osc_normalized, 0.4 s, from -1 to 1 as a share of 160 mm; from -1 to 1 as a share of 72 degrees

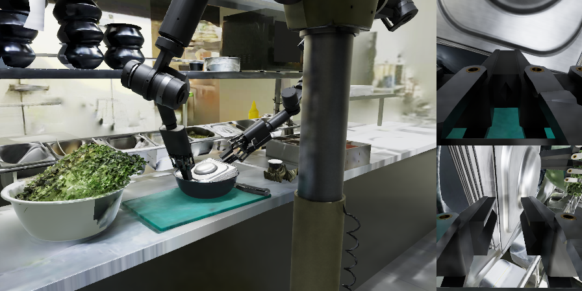R 386 57 135, 32 78 -54, -2 58 82, 23. L 386 236 97, 10 -37 -93, -97 -26 0, 0. Camera -590 922 444, 75 -63 -19, -65 -76 0

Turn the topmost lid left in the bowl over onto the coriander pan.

[0.008, 0.029, 0.013, 0.008, 0.005, 0.000, 0.38, 0.004, 0.008, -0.001, -0.005, -0.001, -0.002, 1.00]
